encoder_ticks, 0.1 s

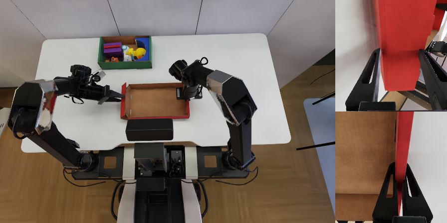R joints 37 120 -82 52 1 34, 268 -130 29, 0 0 -100, 2 -100 0, 9. L joints -5 106 -48 19 -54 -14, 264 171 61, 4 -81 -58, 1 -58 81, 47. Camera -48 -36 820, 31 0 -95, -1 -100 0
2467,3413,1111,2641,2057,2440,9,1989,3257,1499,2268,1437,1886,47

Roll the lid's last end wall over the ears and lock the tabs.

2467,3411,1109,2645,2057,2441,0,1909,3250,1506,2204,1488,1789,39
